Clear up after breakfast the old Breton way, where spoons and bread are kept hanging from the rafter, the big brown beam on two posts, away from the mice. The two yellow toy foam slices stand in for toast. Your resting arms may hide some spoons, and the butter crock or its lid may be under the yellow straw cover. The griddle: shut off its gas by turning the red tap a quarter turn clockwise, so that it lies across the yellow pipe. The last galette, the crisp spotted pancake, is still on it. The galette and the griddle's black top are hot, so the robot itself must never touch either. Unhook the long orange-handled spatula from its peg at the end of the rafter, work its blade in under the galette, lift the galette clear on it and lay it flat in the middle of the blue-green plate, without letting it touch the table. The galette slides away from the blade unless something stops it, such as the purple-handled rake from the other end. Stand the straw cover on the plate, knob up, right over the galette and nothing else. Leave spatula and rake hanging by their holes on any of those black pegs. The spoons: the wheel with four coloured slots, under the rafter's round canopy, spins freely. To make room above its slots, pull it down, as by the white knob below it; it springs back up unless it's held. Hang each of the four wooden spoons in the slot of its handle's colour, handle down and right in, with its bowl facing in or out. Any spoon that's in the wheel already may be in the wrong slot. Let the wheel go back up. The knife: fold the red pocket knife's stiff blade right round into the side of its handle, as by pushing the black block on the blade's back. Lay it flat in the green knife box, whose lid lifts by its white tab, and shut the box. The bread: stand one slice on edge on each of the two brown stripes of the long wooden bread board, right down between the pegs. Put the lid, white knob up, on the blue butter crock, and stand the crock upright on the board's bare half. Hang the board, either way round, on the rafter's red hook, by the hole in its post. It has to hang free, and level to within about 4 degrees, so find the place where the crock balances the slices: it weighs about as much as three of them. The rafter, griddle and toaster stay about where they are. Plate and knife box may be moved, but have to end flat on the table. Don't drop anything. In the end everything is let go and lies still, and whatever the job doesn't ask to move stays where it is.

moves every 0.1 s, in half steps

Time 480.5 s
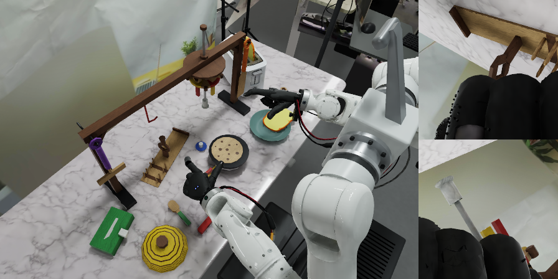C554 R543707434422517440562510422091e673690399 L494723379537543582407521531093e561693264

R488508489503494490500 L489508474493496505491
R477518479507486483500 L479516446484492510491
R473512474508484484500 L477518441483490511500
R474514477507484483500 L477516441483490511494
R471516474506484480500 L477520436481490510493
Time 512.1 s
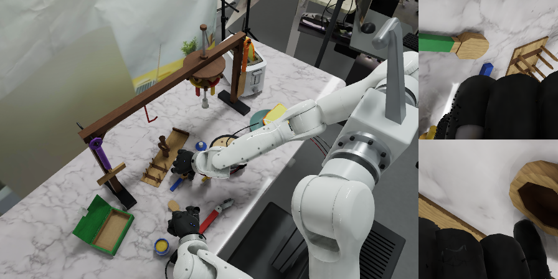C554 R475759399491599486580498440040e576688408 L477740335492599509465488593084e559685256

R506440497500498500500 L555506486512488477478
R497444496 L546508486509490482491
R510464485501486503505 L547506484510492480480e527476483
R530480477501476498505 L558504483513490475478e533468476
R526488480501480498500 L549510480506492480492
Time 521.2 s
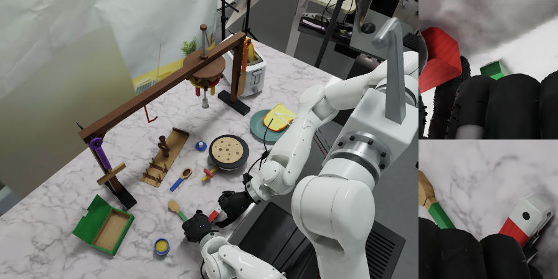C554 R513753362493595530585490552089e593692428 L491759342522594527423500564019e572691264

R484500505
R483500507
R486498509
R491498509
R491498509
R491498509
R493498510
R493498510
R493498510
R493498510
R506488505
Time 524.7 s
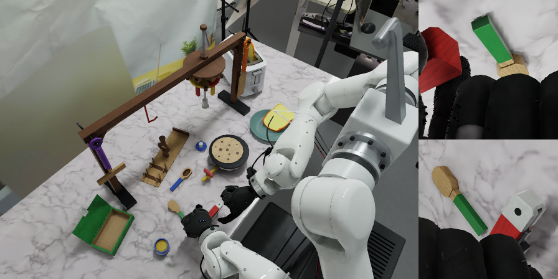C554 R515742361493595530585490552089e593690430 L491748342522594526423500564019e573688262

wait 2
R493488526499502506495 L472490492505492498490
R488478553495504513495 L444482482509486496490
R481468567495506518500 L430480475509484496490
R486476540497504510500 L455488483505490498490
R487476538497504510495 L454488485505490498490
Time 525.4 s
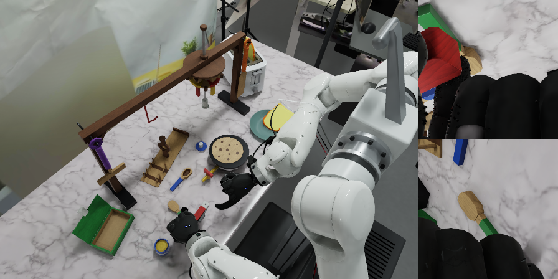C554 R514738372486595528587498550085e598688438 L480745339522591535417499556019e570691264

R484472552494506515495 L444484482507488495490
R480466569495508518500 L427478475509484496490
R486476540496504512500 L454486485505490498490
R488478541499502511495 L455486483506490497490
R486474556499504515495 L444482482510488494490
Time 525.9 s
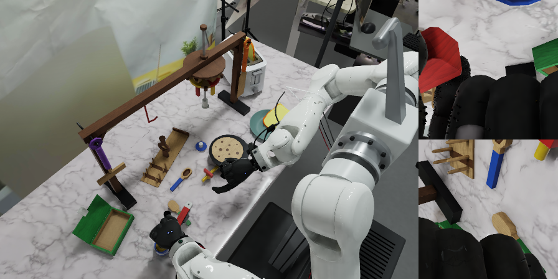C554 R511733384477594525588509546077e605684446 L467740334522587544411499546019e563693266

R483472572500506518500 L428478474509484496490
R488480541499502511500 L455488483505490498490
R489482542501502512495e528492515 L454488485505490498490
R489480555502500517495e540488519 L444482482507486495490
R492484572502502517500 L429476476510484494490
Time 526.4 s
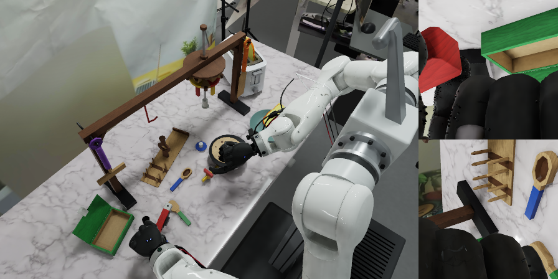C554 R509729398465590526587520545071e614680452 L453736330520583553407500536019e556695268

R493488544502502510500 L454486485506490497490
R494488546505502512495 L481496493
R492486563507500517495
R493490578510500516500
R494492576511498517495
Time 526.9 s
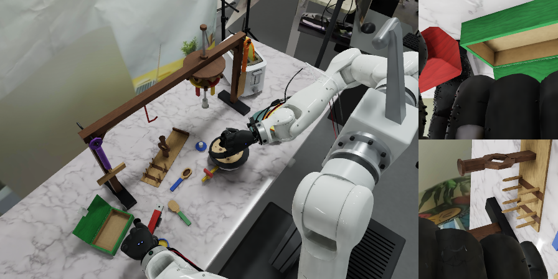C554 R508726412454584530583529547064e622675456 L449735328519582554406500533019e552696268

R496494577512498520495
R500498579513500518500
R500498577514498516495
R500498577514498516495
R499500580516498517500
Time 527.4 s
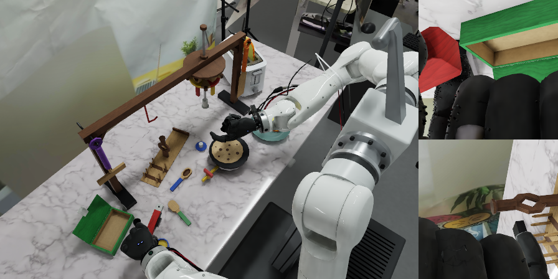C554 R508725430440571537576536553055e629671459 L449735328519582554406500533019e552696269

R500500579515496519495e521500499
R500502581515498519495e518502496
R502502578514500516500
R500500552511500510500
R500500543507500508495
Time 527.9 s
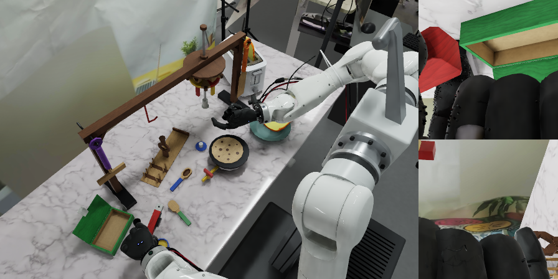C554 R508725445430559542570540560049e632671459 L449735328519582554406500533019e552696268

R498498539507498508495
R498500542509500509500
R499496533507500508500
R498498526504500505500
R500498522504500505500
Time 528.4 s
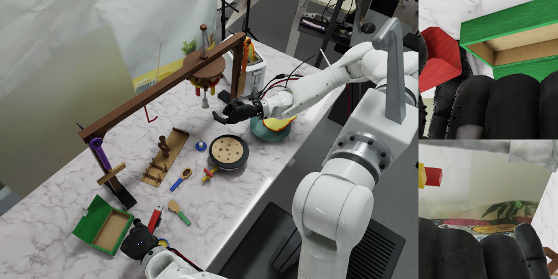C554 R509725453427553543567541562045e632671459 L449735328519582554406500533019e552696268

R498496521503500506500
R497496519503500506500
R497498519
R498498517504500505500
R498496512
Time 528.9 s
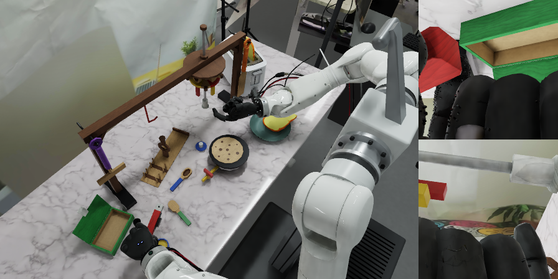C554 R509725456425549544565542564045e631672458 L449735328519582554406500533019e552696268

R499498506
R498498504
R498496504
R498496504
R497496501
R497496501
R498496504
R499496502
R497496501
R496496503
R498496504
R499496502
R498496504
R498496504
R498496504
R498496504
R498496504
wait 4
L470508500495500502490
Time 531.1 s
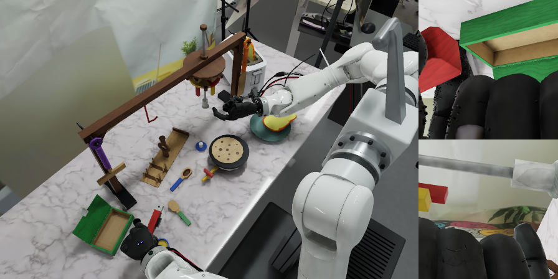C554 R509725457425548545565542564045e631672458 L448735328519582554406500533019e551696269

L443516502491500504490
L429518501488500505490
L431520502488500505490
L428520503488500505490
L430520504489500503490
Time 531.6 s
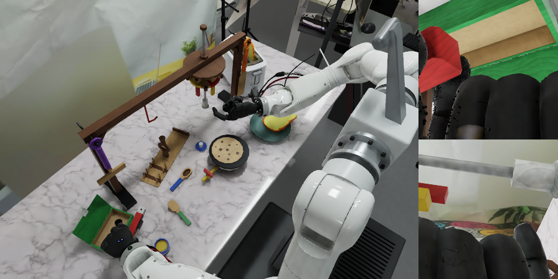C554 R508725457425548545565542564045e631672458 L431740329516588545406500533019e536695273

L430520504487500502490
L431520502487500504490
L430520504488500505490
L437524503489500503490
L449526503492500503490
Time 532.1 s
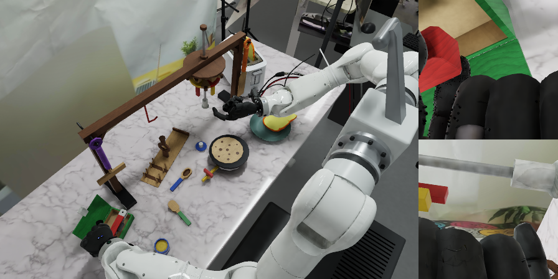C554 R508725457425548545565542564045e631672458 L414746329512593535406500533019e521691281

L461524502495500502490
L478516502
L490518502
L497524501
L502526501
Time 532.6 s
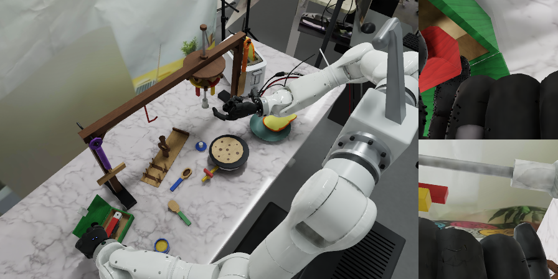C554 R508725457425548545565542564045e631672458 L410751329511594534406500533019e516690285

L503520504
L501516503498500499490
L501512503
L501512503
L501516503
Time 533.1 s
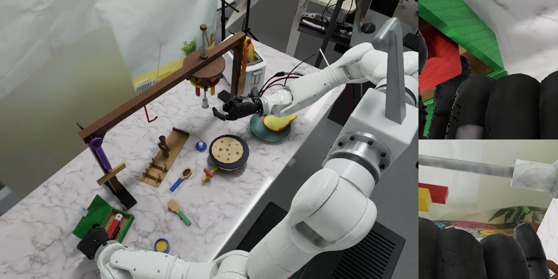C554 R508725457425548545565542564045e631672458 L410754329512594533406500533019e515689287

L501516503
L503510504
L501504503
L501502503500502500515
L501500503500502500515
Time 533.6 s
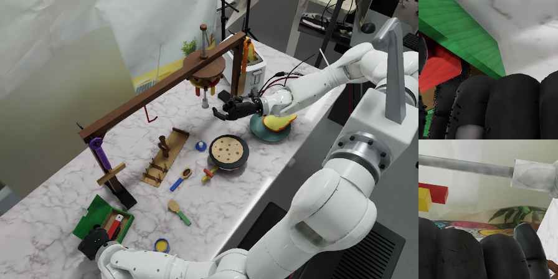C554 R508725457425548545565542564045e631672458 L410756329512594533406500533022e514689287

L501500503500500500511
hold
hold
L504502502
L504502502
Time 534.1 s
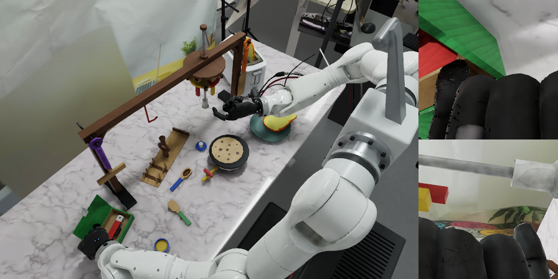C554 R508725457425548545565542564045e631672458 L410755329512594533406500533026e514689287

hold
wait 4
R492496498507494495500 L500472500
R483492498514490490500 L501442498
R481490501516490490500 L496432498
R483494498516488490500 L489430490497496501500
